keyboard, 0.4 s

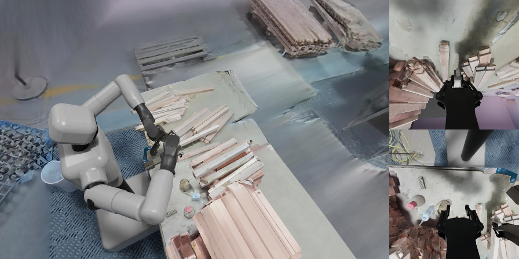R -147 1090 469, -14 99 -6, -38 0 92, 48. L -112 1139 673, 39 89 23, -50 -1 87, 18. Camera 1238, -1 82 57, 100 1 0

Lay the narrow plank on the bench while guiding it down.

R> d39 r17 w91 e2 l1 L> a62 r3 s45 e8 x18
